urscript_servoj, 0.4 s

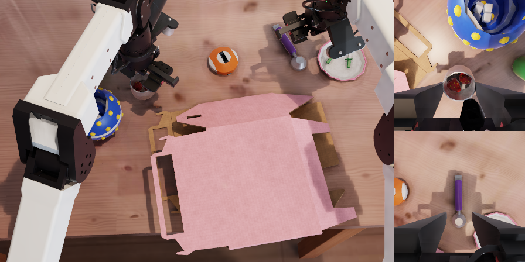R joints 8 139 129 -60 -3 167, 544 -209 96, 32 12 -94, 37 -93 0, 39. L joints -23 146 142 -85 -1 16, 452 118 67, -2 1 -100, 62 79 -1, 47. Camera -2 29 885, 39 -2 -92, -4 -100 0
servoj([0.1402, 2.4285, 2.2447, -1.0492, -0.0505, 2.9127]) # right
rq_move(143) # right
servoj([-0.4063, 2.5508, 2.4727, -1.4879, -0.0157, 0.2776]) # left
rq_move(118) # left

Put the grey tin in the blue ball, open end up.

rq_move(140) # right
servoj([-0.3560, 2.3408, 2.4502, -1.5823, -0.0115, 0.5697]) # left
rq_move(150) # left
